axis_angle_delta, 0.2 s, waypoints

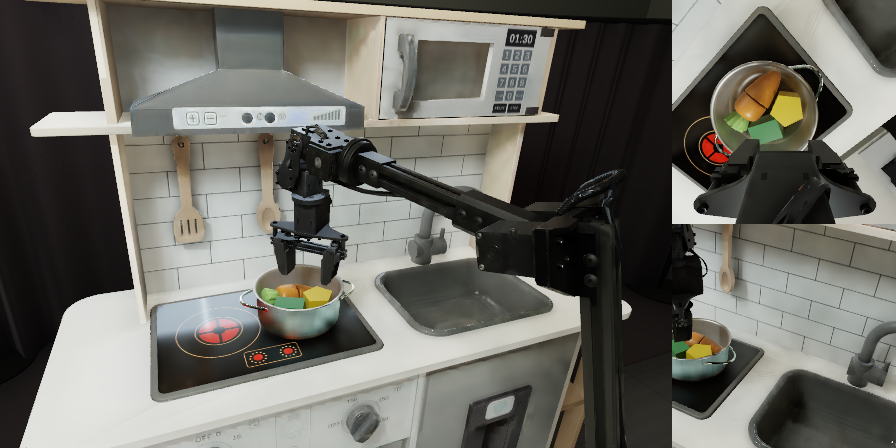R 344 115 95, 3 -2 -100, -73 -69 -1, 45. Camera -100 291 351, 83 -40 -38, -42 -91 3

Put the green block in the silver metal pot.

position: -3.3 -6.2 0.8; rotation: 0.13 -0.05 -0.99 10.1; gripper: 4.5
